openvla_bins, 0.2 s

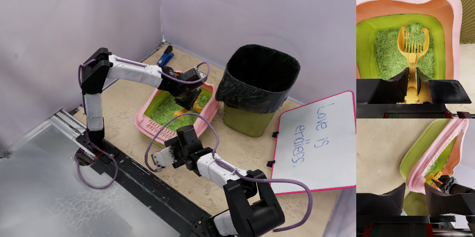R 22 96 1009, -33 -5 94, -34 -93 -17, 52. L 47 -53 1122, 36 11 93, 81 47 -37, 22. Camera 938, 0 -63 -78

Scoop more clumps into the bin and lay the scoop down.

128 128 128 128 128 128 131 124 129 125 141 134 122 0
